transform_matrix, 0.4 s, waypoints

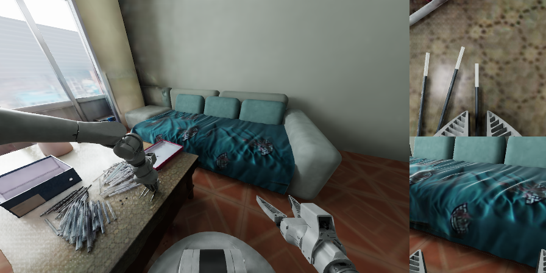R 333 -257 133, 93 0 -38, 0 -100 0, 119. L 466 302 19, 17 -2 -99, -7 -100 0, 16. Base. Camera 37 23 593, 87 0 -49, 0 -100 -1
right matrix: 0.375 -0.003 0.927 0.333 -0.001 -1.000 -0.003 -0.257 0.927 0.000 -0.375 0.133; gripper: 0.119
left matrix: 0.984 -0.067 0.168 0.466 -0.065 -0.998 -0.016 0.302 0.168 0.005 -0.986 0.019; gripper: 0.016
base: 0.000 0.000 0.000

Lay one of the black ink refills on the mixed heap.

left matrix: 0.984 -0.067 0.168 0.466 -0.065 -0.998 -0.016 0.301 0.168 0.005 -0.986 0.016
